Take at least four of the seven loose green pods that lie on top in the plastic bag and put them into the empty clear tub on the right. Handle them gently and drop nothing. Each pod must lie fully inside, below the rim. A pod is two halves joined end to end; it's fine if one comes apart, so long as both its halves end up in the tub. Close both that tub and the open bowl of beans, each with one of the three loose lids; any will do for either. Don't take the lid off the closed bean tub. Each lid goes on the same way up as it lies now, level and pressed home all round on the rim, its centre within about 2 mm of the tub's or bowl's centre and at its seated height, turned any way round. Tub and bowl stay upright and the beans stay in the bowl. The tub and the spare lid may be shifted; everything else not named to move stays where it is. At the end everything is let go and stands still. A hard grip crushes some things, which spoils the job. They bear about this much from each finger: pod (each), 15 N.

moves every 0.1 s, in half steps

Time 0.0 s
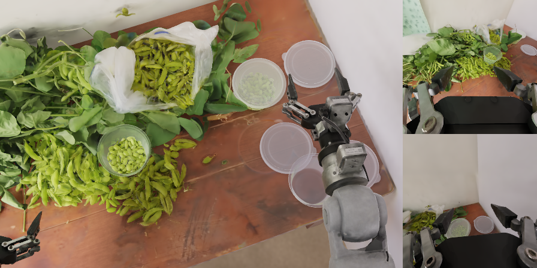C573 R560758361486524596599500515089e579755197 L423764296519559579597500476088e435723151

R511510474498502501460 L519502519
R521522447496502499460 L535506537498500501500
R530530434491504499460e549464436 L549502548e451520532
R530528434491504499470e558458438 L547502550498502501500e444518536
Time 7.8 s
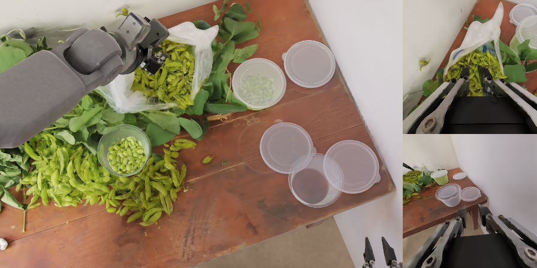C573 R592790283498549587600500502031e595697145 L487792386535583543570507429019e407689292

L494506514503508501500
L494506514503508501500
L498504513503510501500e514484512
L493504513503508501500e512482511
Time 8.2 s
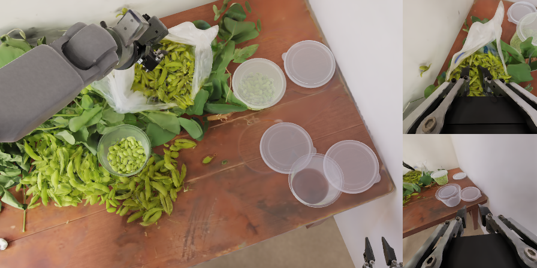C573 R592790283498549587600500502031e595697145 L487793388538583541565508424019e409688294

L494502508
L494502502
hold
hold
L506514506
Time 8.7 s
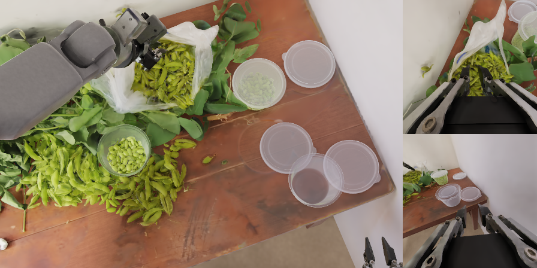C573 R592790283498549587600500502031e595697145 L486794389538582542564509424019e410687294

L511526513
L510532512
L500520506
L500516506
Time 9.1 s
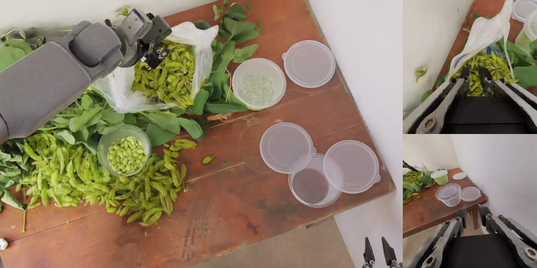C573 R592790283498549587600500502031e595697145 L488798391538582542564509424019e414690296

L504516507
L504518505
L501514504
L501512504
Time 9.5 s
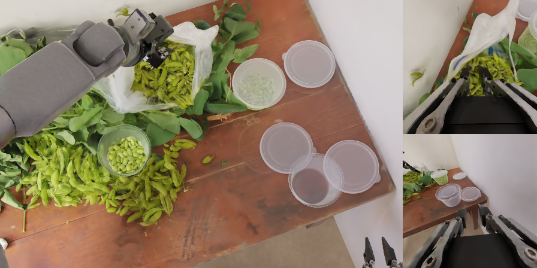C573 R592790283498549587600500502031e595697145 L489800393538582542564509424019e417692297

L503512503
L503514503
L501512504
L501508502500498500495
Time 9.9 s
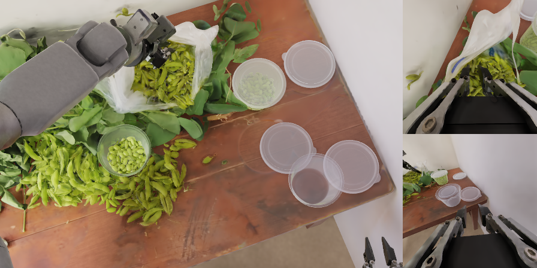C573 R592790283498549587600500502031e595697145 L490802393538582542564509424019e418693298

L498504501500498500495
L499504498500500500492
L499502498500500500493
hold
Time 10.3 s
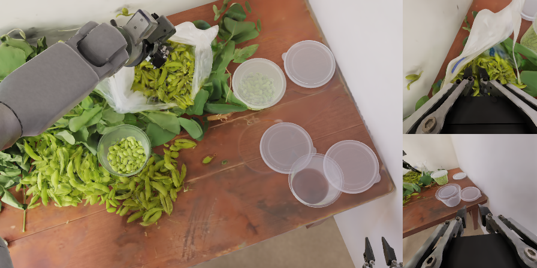C573 R592790283498549587600500502031e595697145 L490802394538582542564509424011e418693297

hold
hold
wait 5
L497494499
L497486497
